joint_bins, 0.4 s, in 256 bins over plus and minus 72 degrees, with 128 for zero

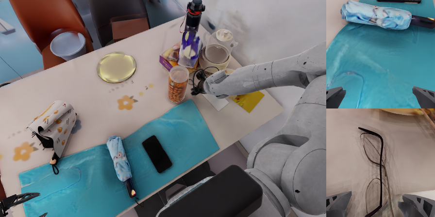R joints -154 25 111 -108 116 8 -31, 429 -373 30, 50 -12 -86, 0 -99 14, 52. L joints 104 23 -52 -76 -74 -47 -75, 257 442 157, 9 -73 -68, -99 -12 0, 67. Camera 114 33 786, 36 -21 -91, -49 -87 0

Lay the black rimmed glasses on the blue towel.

121 132 131 133 129 125 131 140 128 128 128 128 128 128 128 214
